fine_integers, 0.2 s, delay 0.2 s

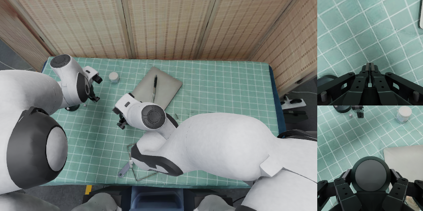R 405 147 145, 30 39 -87, 79 -61 -1, 68. L 511 342 69, -1 -1 -100, -56 -83 1, 1. Camera 164 6 885, 36 0 -93, 2 -100 1
40504,14669,14525,-25441,-12475,-6667,6783,51086,34250,6863,29959,-9147,-83,120

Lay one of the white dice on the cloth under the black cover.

40514,14654,14533,-25459,-12487,-6660,2778,50699,36222,6752,29101,-11621,-86,2612
